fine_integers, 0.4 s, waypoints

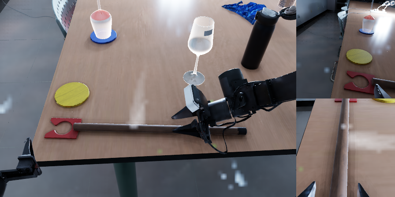R 364 -76 39, 3 90 -43, 100 -5 -3, 45. L 242 314 139, 99 6 -9, 6 -100 4, 87. Camera -58 23 598, 68 -3 -73, -4 -100 0
36393,-7584,3886,-15829,-14741,-9626,4468,24209,31425,13857,-23064,-1157,-21177,8680

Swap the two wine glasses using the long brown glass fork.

36654,-7615,1008,-16182,-14921,-9423,4346,24208,31433,13860,-23061,-1161,-21176,8680
